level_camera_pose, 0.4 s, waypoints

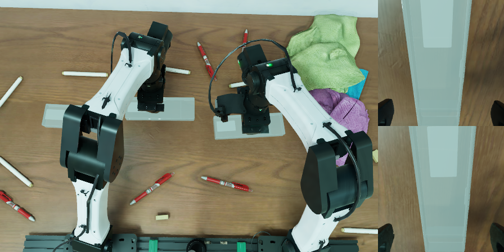R 182 833 306, 0 100 -1, -5 1 100, 83. L -80 834 368, 1 100 1, 2 -1 100, 83. Camera 930, 2 95 32, 100 -2 0
R546708327500600499495501600083 L480709342501600501502499600083

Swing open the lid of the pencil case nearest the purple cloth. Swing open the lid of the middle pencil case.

R545710327501600498495502600082 L480711341500600498501502600082
